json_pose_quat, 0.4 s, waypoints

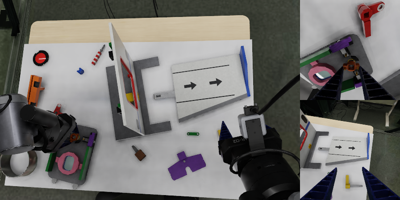R 244 -320 200, 72 19 -67, 26 -97 0, 57. L 210 151 41, 0 -1 -100, 82 -58 1, 37. Camera 155 -203 856, 21 13 -97, 3 -99 -13
{"right": {"position": [0.244, -0.320, 0.200], "rotation": [0.054, -0.905, -0.117, -0.405], "gripper": 0.057}, "left": {"position": [0.210, 0.151, 0.041], "rotation": [0.004, 0.888, 0.461, -0.002], "gripper": 0.037}}

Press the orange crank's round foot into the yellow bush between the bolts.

{"right": {"position": [0.244, -0.319, 0.200], "rotation": [0.054, -0.905, -0.117, -0.404], "gripper": 0.058}, "left": {"position": [0.209, 0.151, 0.036], "rotation": [0.004, 0.887, 0.461, -0.003], "gripper": 0.000}}
